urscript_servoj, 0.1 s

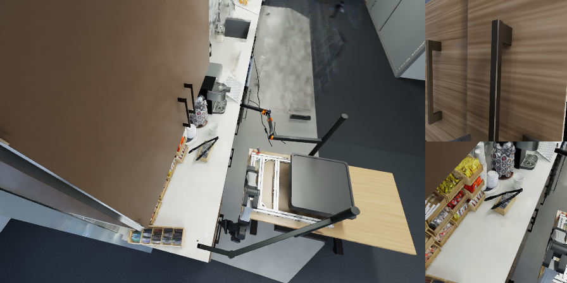R joints 89 142 67 10 52 -22, 149 378 89, 79 25 -57, 58 3 82, 66. Camera 156 680 1719, 12 -53 -84, -98 -22 0
servoj([1.5546, 2.4738, 1.1630, 0.1686, 0.8996, -0.3859])
rq_move(26)

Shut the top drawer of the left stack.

servoj([1.5119, 2.4670, 1.1599, 0.2382, 0.8914, -0.4528])
rq_move(25)
